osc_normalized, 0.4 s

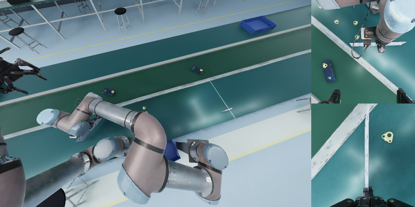R 147 543 98, 5 9 -99, -47 -88 -11, 2. L 271 612 438, 0 0 -100, -87 50 0, 88. Camera 61 5 778, 38 5 -92, 6 -100 -3

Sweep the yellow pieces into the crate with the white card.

[0.003, 0.000, 0.002, 0.001, 0.000, -0.004, 0.99, 0.000, 0.000, 0.000, 0.000, 0.000, 0.000, -1.00]
